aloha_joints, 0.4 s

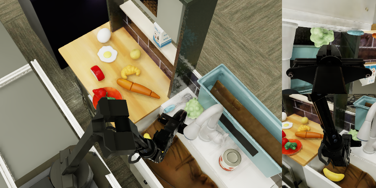R joints -24 25 49 -50 -64 8, 340 -35 189, 90 35 -26, -38 92 -9, 0. Camera 45 -243 993, 27 37 -89, 81 -59 0
[-0.422, 0.442, 0.861, -0.869, -1.117, 0.133, 0.00]

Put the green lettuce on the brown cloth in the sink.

[-0.395, 0.435, 0.885, -0.774, -1.107, 0.102, 0.83]
